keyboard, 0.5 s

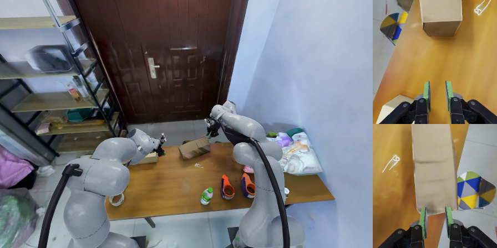R 173 970 816, -45 88 -19, -37 1 93, 32. L -192 985 664, 44 88 18, 43 -3 -90, 27. Camera 1118, -1 71 70, 100 1 0

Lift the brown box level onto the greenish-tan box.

R> d40 f21 w10 q2 x9 L> d47 f9 i1 x6
